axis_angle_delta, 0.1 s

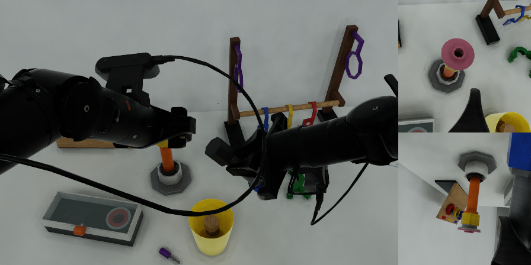R 358 -17 151, 29 72 -62, -95 27 -14, 22. L 369 93 215, 55 -33 -77, -25 -94 23, 61. Camera 10 33 579, 70 2 -71, -1 -100 -4

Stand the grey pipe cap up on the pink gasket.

right position: 0.0 0.0 0.0; gripper: 0.0
left position: -3.6 -2.5 -0.1; rotation: -0.85 -0.48 0.21 22.8; gripper: 6.2
